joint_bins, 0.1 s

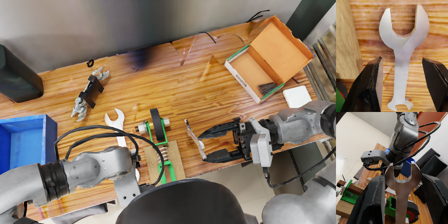R joints -78 -85 122 -3 17 -80 -9, 164 -81 180, 3 100 -5, 85 0 53, 39. L joints -86 61 -99 -33 29 -3 -64, 205 89 18, 13 -1 -99, 0 100 -1, 43. Camera 87 15 698, 30 -8 -95, -27 -96 0

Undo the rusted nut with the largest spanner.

128 128 128 128 128 128 128 0 130 128 127 129 130 128 129 143
